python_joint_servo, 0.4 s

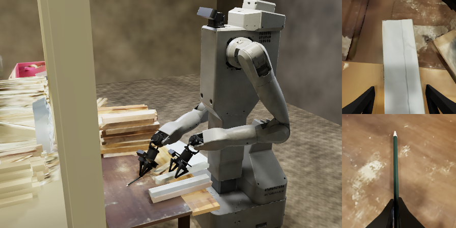R joints 0 -3 28 84 3 -35 7, 540 70 19, 60 40 -69, 56 -83 1, 6. L joints -26 11 -22 -109 27 31 -37, 376 127 23, 65 9 -75, 14 -99 0, 62. Camera 946 1710 979, -31 -89 -34, -94 33 0
right.servo_j([0.006, -0.048, 0.488, 1.461, 0.061, -0.618, 0.128])
right.gripper.move(0.006)
left.servo_j([-0.455, 0.187, -0.376, -1.895, 0.467, 0.549, -0.649])
left.gripper.move(0.062)

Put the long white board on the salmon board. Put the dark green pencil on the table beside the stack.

right.servo_j([-0.009, -0.057, 0.503, 1.449, 0.029, -0.610, 0.113])
right.gripper.move(0.030)
left.servo_j([-0.445, 0.192, -0.380, -1.876, 0.464, 0.535, -0.634])
left.gripper.move(0.021)
